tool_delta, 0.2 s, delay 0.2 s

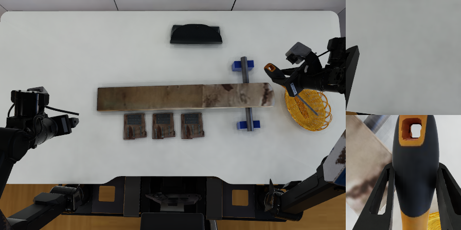R 312 733 223, -48 82 32, 71 14 70, 33. L -324 720 79, -4 97 25, 98 0 18, 94. Camera 840, 0 99 14, 100 0 0

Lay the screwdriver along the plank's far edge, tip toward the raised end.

R537455536509497479487 L500500500500500500501
